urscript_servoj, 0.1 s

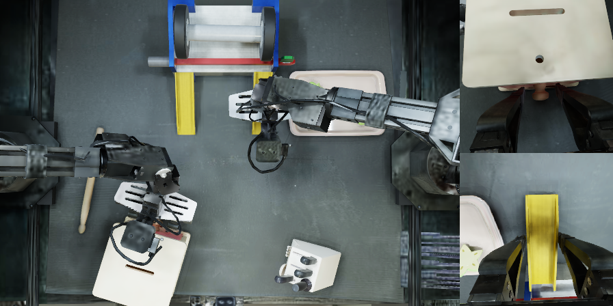R joints -18 19 15 1 55 -108, 121 -80 29, 0 0 -100, -1 100 0, 40. L joints 0 14 26 -41 68 126, -131 145 62, -61 18 -77, 27 96 1, 42. Camera -1 1 854, 3 -1 -100, 1 -100 1
servoj([-0.3103, 0.3283, 0.2607, 0.0233, 0.9582, -1.8784]) # right
rq_move(89) # right
servoj([-0.0012, 0.2511, 0.4504, -0.7138, 1.1851, 2.2001]) # left
rq_move(81) # left

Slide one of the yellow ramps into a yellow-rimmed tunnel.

servoj([-0.3108, 0.3039, 0.2481, 0.0261, 0.9740, -1.8824]) # right
rq_move(138) # right
rq_move(78) # left
